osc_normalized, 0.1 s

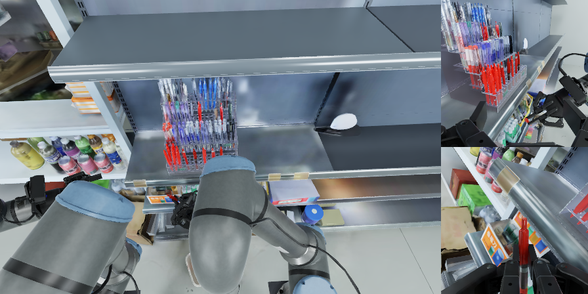R 374 104 675, 71 57 -41, 70 -54 46, 12. L 326 290 884, 41 -89 -18, -91 -42 0, 87. Camera -44 -58 1525, 62 -3 -78, -5 -100 -1

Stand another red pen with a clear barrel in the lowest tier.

[0.009, -0.166, 0.234, 0.163, -0.016, -0.069, 1.00, 0.000, 0.000, 0.000, 0.000, 0.000, 0.000, -1.00]
